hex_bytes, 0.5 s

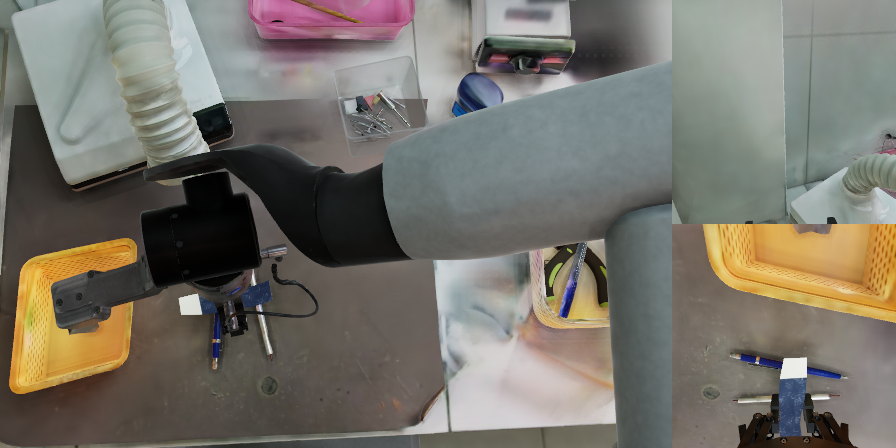R -65 803 138, 0 100 0, -22 0 98, 22. L -366 617 291, 19 29 94, 98 0 -20, 71. Camera 856, 6 96 26, 100 -6 0

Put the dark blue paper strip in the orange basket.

ABB86354B762A887DFFFF800800800800800800000
